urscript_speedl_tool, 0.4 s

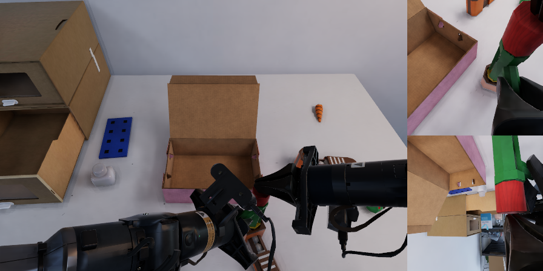R 96 366 201, -78 56 29, -36 -2 -93, 0. L 64 444 178, 57 71 41, 59 -1 -81, 17. Camera 575, -1 76 65, 100 1 0

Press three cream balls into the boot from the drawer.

speedl(in_tool([-0.016, -0.001, -0.027, 0.00, 0.00, 0.00]), a=5) # right
rq_move(255) # right
speedl(in_tool([0.000, -0.001, 0.001, 0.00, 0.00, 0.00]), a=5) # left
rq_move(251) # left
